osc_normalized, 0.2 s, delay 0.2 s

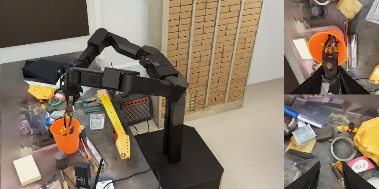R 690 -208 104, 62 21 -76, 32 -95 0, 39. L 680 182 265, 24 7 -97, -97 -2 -24, 28. Base. Camera 768 1610 1267, -26 -78 -56, -95 32 0

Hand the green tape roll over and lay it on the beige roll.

[0.025, 0.010, -0.051, 0.007, 0.010, -0.024, 0.23, 0.016, -0.025, -0.090, 0.043, 0.060, -0.003, 1.00, 0.000, 0.000, 0.000]
